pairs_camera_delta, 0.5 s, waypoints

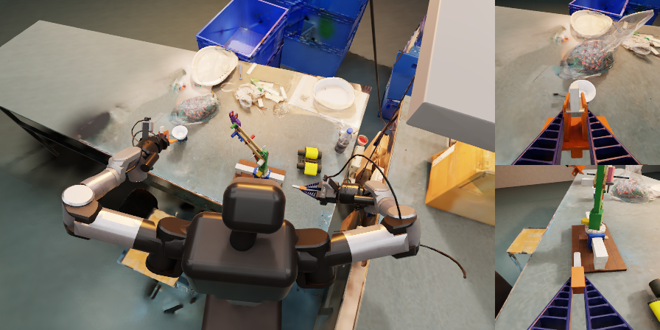R 251 107 1192, -90 -9 43, 31 -82 48, 16. L -393 -139 1230, 9 -52 85, 100 4 -8, 28. Camera 1221, 1 -49 -87

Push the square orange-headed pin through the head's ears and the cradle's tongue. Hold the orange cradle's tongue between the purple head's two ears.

R: position x=-56 y=-153 z=-35 rotation rx=+1.0 ry=+3.7 rz=+8.6 grip=-16 | L: position x=+120 y=-15 z=-114 rotation rx=+14.9 ry=+11.0 rz=+7.8 grip=-28
